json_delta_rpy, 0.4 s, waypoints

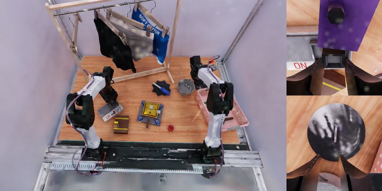R 493 -334 60, 37 -56 -74, -86 -52 -4, 29. L 321 261 69, 13 10 -99, 65 -76 1, 33. Camera -165 40 956, 51 2 -86, 2 -100 -1

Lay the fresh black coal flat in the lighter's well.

{"right": {"position": {"x": -1.1, "y": -9.5, "z": -2.6}, "rotation": {"roll": -3.3, "pitch": 1.1, "yaw": -5.7}, "grip": 0.32}, "left": {"position": {"x": -3.2, "y": 0.7, "z": -4.0}, "rotation": {"roll": 0.1, "pitch": 1.0, "yaw": 0.4}, "grip": 0.00}}
